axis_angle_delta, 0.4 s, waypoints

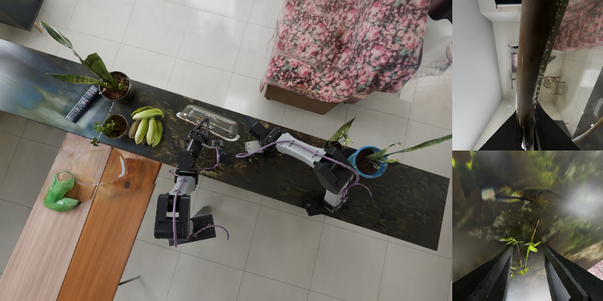R 283 -91 17, -1 0 -100, 100 -10 -1, 45. L 411 148 216, 82 -57 5, 3 -4 -100, 7. Camera 145 124 1134, 15 -3 -99, -19 -98 0

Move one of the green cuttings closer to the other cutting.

right position: 0.0 -0.6 6.7; rotation: -0.09 -0.29 -0.95 2.2; gripper: 4.5
left position: 0.0 0.0 0.4; rotation: -0.28 -0.96 -0.09 0.8; gripper: 0.0
